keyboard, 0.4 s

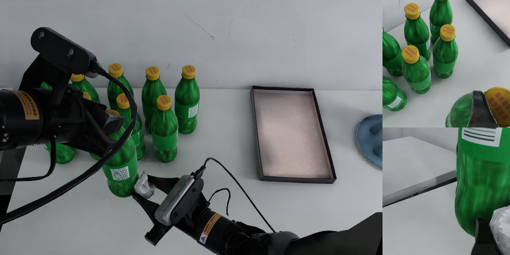R -60 560 240, -82 19 55, 56 0 83, 33. L -99 364 259, 43 72 54, 80 -3 -60, 27. Camera 721, 4 83 56, 100 -5 0

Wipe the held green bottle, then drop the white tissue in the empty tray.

R> d1 r1 w1 x6 L> a1 w1 x27
